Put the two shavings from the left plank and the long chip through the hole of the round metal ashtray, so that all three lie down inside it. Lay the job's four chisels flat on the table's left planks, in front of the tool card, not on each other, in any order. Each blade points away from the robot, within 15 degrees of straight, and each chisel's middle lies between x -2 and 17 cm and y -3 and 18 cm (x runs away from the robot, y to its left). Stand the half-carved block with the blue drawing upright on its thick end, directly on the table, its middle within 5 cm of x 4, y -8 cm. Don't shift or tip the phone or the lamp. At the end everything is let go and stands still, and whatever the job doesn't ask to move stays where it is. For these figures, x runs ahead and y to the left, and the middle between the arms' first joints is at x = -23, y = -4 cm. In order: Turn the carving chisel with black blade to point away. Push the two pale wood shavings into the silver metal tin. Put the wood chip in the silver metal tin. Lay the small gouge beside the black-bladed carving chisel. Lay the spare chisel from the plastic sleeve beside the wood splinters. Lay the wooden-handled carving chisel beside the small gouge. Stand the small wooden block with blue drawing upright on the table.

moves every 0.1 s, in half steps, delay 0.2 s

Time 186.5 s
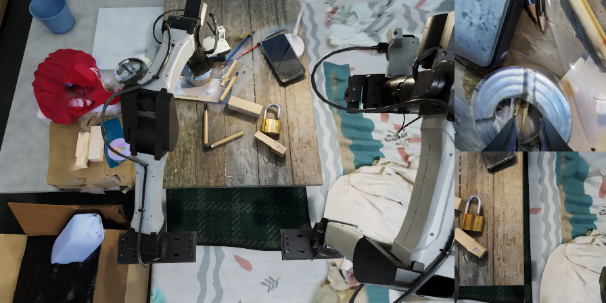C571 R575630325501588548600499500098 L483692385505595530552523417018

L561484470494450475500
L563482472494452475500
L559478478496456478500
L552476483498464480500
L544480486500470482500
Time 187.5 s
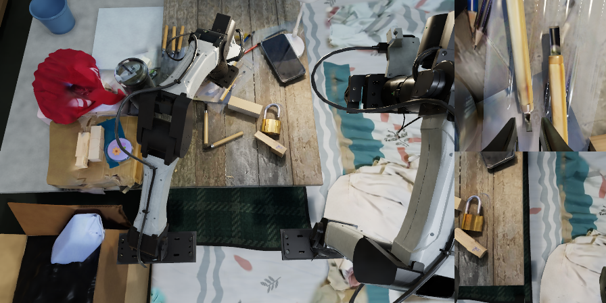C571 R575630325501588548600499500098 L498699376508597523584506447018

L531478489501488490500
L527472493503490490500
L522470496503494490500
L518470498505496492500
L518468498505498492500
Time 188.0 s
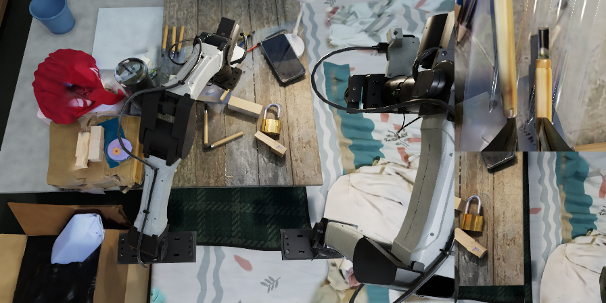C571 R575630325501588548600499500098 L500701375509597522588503452018

L516468498505498494500
L518466498505498494500
L516468500505500494500
L512474499
L504486500
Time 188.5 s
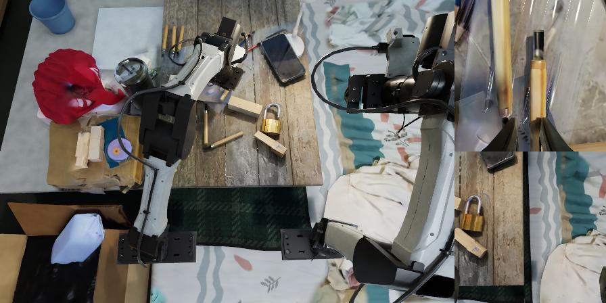C571 R575630325501588548600499500098 L502699375510597523589502454018

L500494500
hold
hold
hold
hold
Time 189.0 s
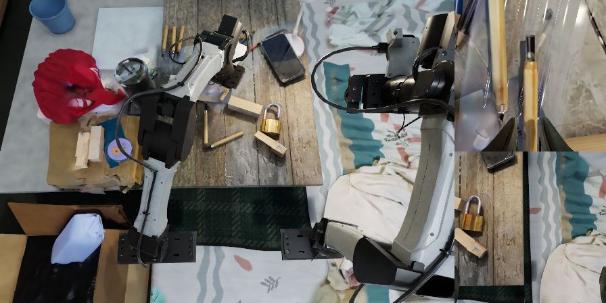C571 R575630325501588548600499500098 L502697374511596524589501454018

L502510502
L502520502498500500500
L502528502496502502500
L500528500
L500534500
L500540500494502501500
L500546498492502503500
L500550498492502503500
L500556498492502503500
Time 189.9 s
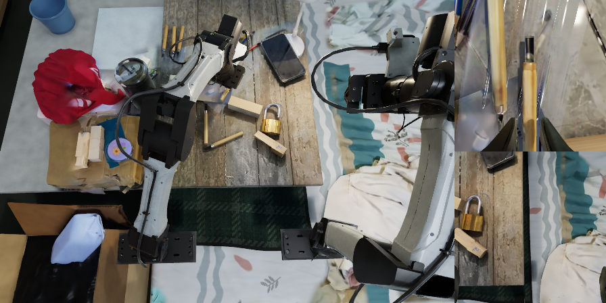C571 R575630325501588548600499500098 L503697374512596524589501453018

L500554498492502503500
L500552498492502503500
L500548500492502503500
L500548500494502503500
L500546500494502503500
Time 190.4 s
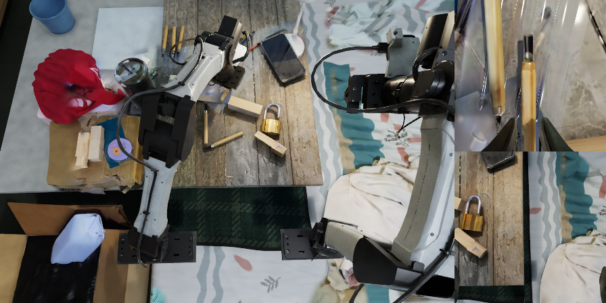C571 R575630325501588548600499500098 L503698374512597523588500453018

L500542500494502503500
L500536500494502503500
L500520502
hold
hold
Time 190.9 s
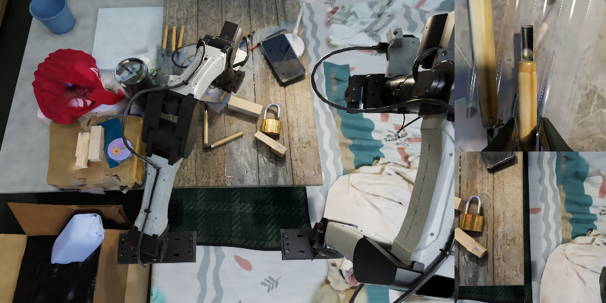C571 R575630325501588548600499500098 L503704374511597520588500453018

hold
hold
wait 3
L500500498500500500495
L500500500500500500495
L500500500500500500493
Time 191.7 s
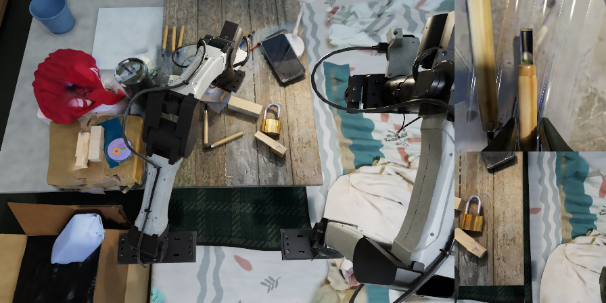C571 R575630325501588548600499500098 L503704374511597520588500453017

L500500498500500500494
L500500500500500500495
L500500498500500500495
L500500500500500500495
L502466504508500497506
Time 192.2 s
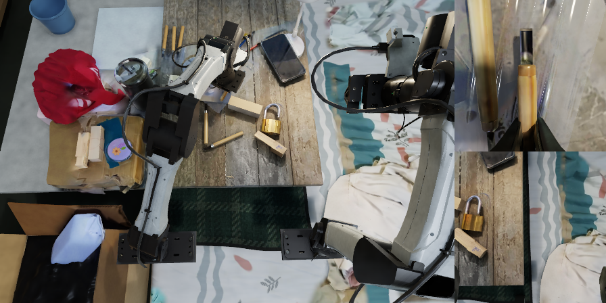C571 R575630325501588548600499500098 L503704374511597520588500453011

L503432510515500493500
L503424508515500493500
L503418506515500493500
L486428478513492495500
L469440451508484497500
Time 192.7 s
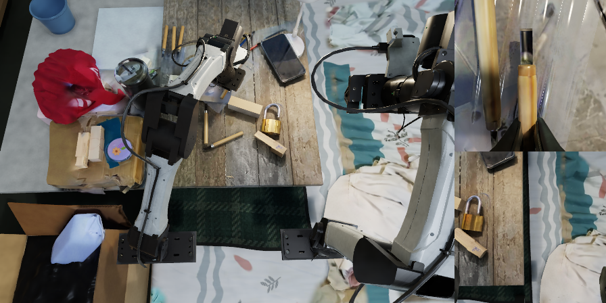C571 R575630325501588548600499500098 L503701375512597523588500453011

L455452427504476498500
L449462424502472498500
L445472424502468498500
L441480424502466500500
L455480447502474500500
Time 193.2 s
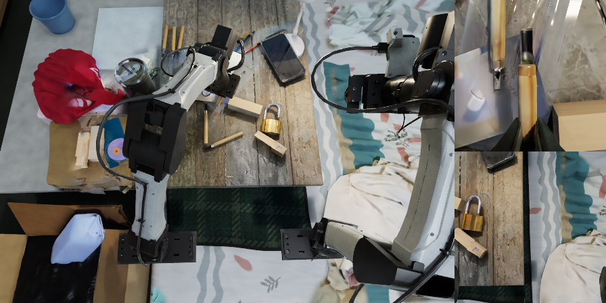C571 R575630325501588548600499500098 L499695364512596526591500459011

L455482447502474500500
L450486441504472500500
L439488425502468500500
L451484451504474500500
L449488451504472500500
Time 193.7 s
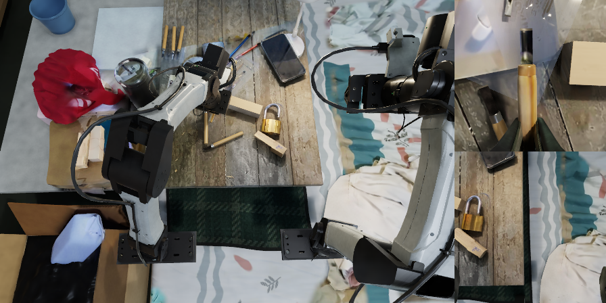C571 R575630325501588548600499500098 L492696351508596525596499472011

L444496442504470500500
L435500425502466502500
L449494451504472500500
L452502455504474500500
L454512455504474500500
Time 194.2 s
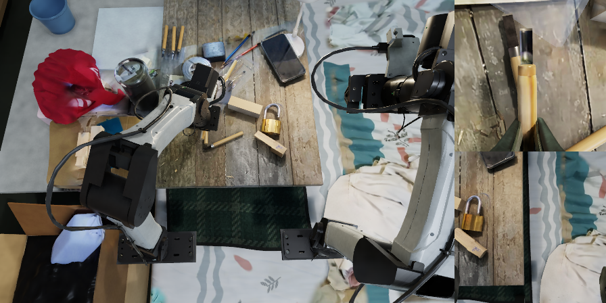C571 R575630325501588548600499500098 L484696339505596526599499484011

L451516447502474502500
L454512457504476502500
L459508466504480502500
L468512477502484504500
L475514485500486504500
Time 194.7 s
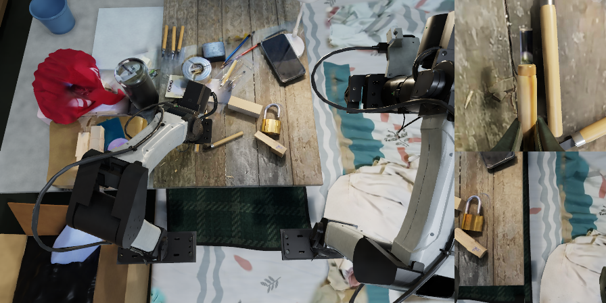C571 R575630325501588548600499500098 L479699330503596527600499495011

L479516492498488504500
L479520490496490504500
L479520490495492506500
L479522488495492506500
L479524490495492506500
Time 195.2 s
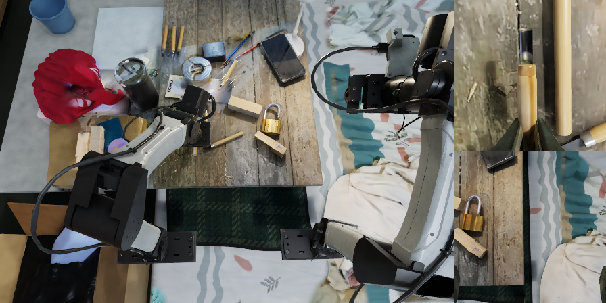C571 R575630325501588548600499500098 L478701329502596527600499498011

L479526490493492505500
L479522488493492505500
L479514488498492504500
L481508490500492504500
L479508490498492504500
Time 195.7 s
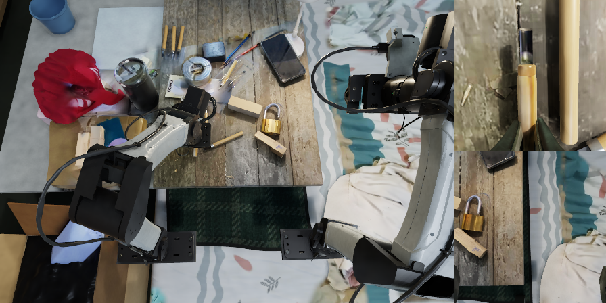C571 R575630325501588548600499500098 L478704329501597524600500498011

L479508488498492504500
L479508488498492504500
L483506490498492504500
L488500495
L494498497
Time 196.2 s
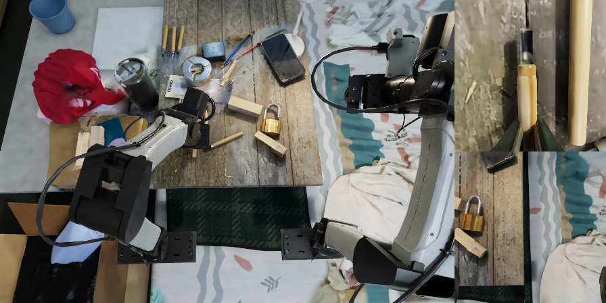C571 R575630325501588548600499500098 L477705329499597524600501500011

L496498498
hold
hold
hold
hold
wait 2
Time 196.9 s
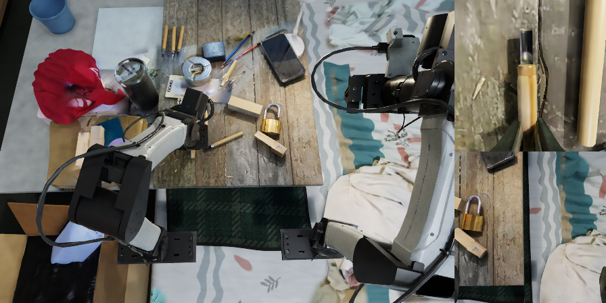C571 R575630325501588548600499500098 L475705328498597523600502502011

hold
hold
hold
L502500500500502500514
L502500500500502500511
L502500500500502500505
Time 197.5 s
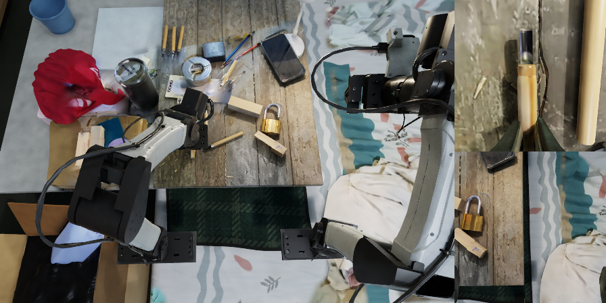C571 R575630325501588548600499500098 L475705328498597524600502502014

hold
hold
hold
R480516516500504502460 L503478506508500497500
R463532532498506504460 L505454513517500494500
R449550543495510506460 L506436519523500492500
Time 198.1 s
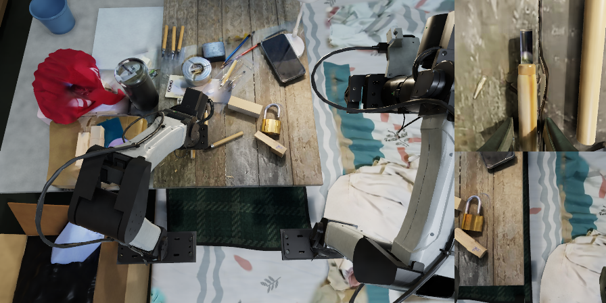C571 R575630325501588548600499500087 L475704328498597524600502502022

R469542529494512503471 L505456515517500494500
R471546529494516503483 L503476506508500497500
R464546537496518502500 L502488504504500498500
R453556543494518503500 L502486504506500497500
R471546529492516503500 L502488504
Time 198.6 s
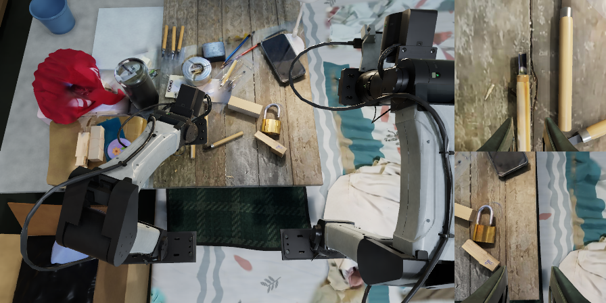C571 R565636332499587549600502498030 L476695331502594535600498502022

R471546529494518501500 L480478496500504500495
R464546537498516502500 L457470490496506502495
R453556543496516504500 L445456488496510502492
R471548529492516501500 L468460501502510498492
R469546529494516501500 L471454507504514496493
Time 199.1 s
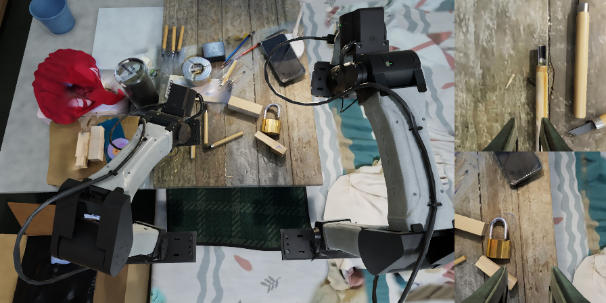C571 R556644341500588548600504493030 L470692328500595533600499503016

R464546537496516502500 L463450506502514496495
R453556543496516502500 L451440505502514498495
R469548531494514499500 L471450513506514497495
R469544531496514500500 L471450513504516496500
R464540539500514500500 L461450506502516498500
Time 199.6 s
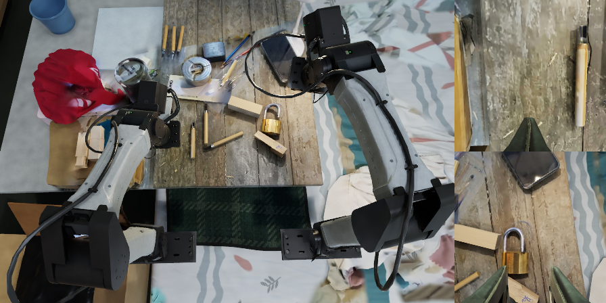C571 R547654348500589545599506486030 L459686324499596528600501500000

R451548547500516502500 L447442507502516498500
R466534535500514502500 L467450513506516499506
R466526539502514502500 L467450513506518499500
R459522550506514503500 L459450506504518498500
R446532559504514502500 L443444504504516498500
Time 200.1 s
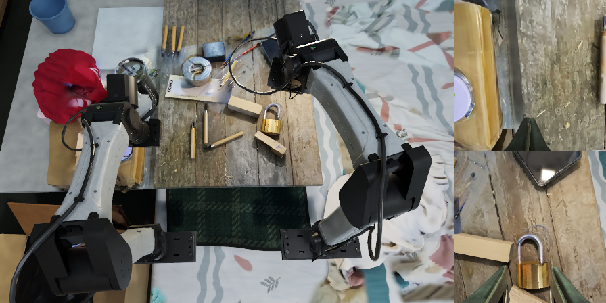C571 R539664354502591541598507480030 L449679321500597524600501495000

R462528540502512500500 L463454512506516499500
R463526543502514500500 L463456512506518499500
R459524550506514503500 L455456505502518498500
R448534557506514503500 L441452504500516498500
R462530538502512500500 L461466512502516498500
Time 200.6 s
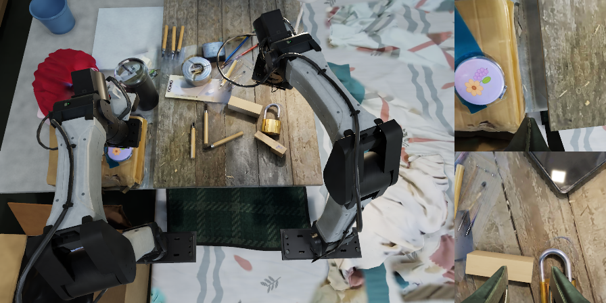C571 R530671362503592540596509474030 L439672317501598521600501491000

R462530540502512500500 L459468512502518498500
R457528550504514502500 L451466505500518498500
R448538555504514502500 L435458505500516498500
R462534536502512500500 L455470511502516498500
R462534536502512500500 L453472511502516498500
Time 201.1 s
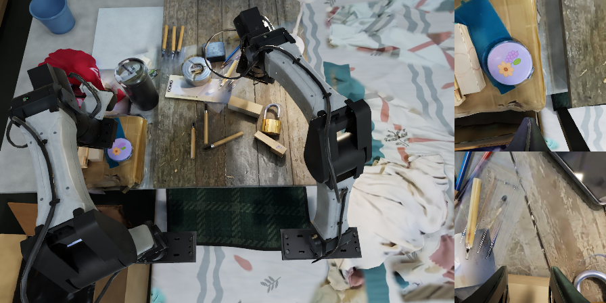C571 R521679371503592540594511469030 L428665314502598517599500486000

R455530546504512500500 L447472505500516498500
R451538549502512500500 L437470504500516498500
R463540532500510500500 L451476509502516498500
R469536527500510500500 L472486515504514498500
R475526526502510498500 L490494519504510498500
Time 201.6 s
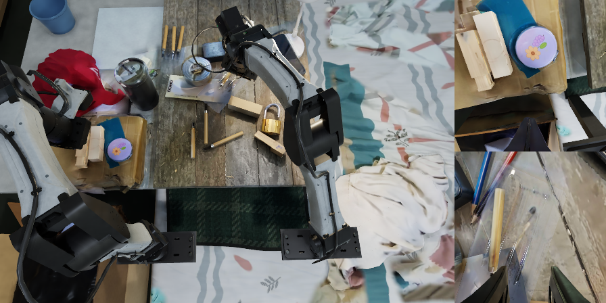C571 R512687379503592539592512464030 L416659311503599514598500481000

R475522528502510498500 L496496520504506496500
R478524520500508498500 L496496518504504496500
R480522516502506498500 L496496518504502496500
R484518514502506498500 L496496518504502496500
R487516513502506496500 L499498514
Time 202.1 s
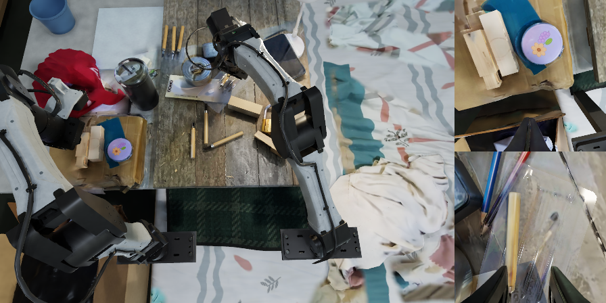C571 R507692384503592538591513460030 L414658311503599514597501476000

R487516513502506496500 L499500510
R489518511500504496500 L499498506
R489518511
R491514507
R494512503
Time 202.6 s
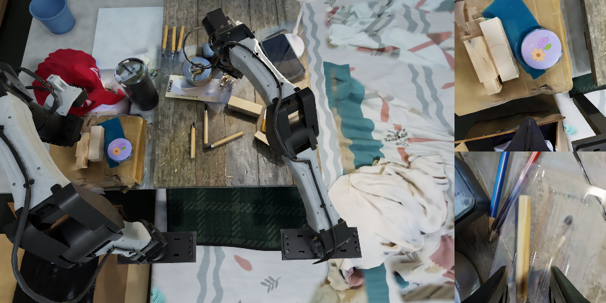C571 R505694386504592539590514458030 L414658313505599515597499475000

R496508502
R496508502
R498508502
R498508500
R498508500
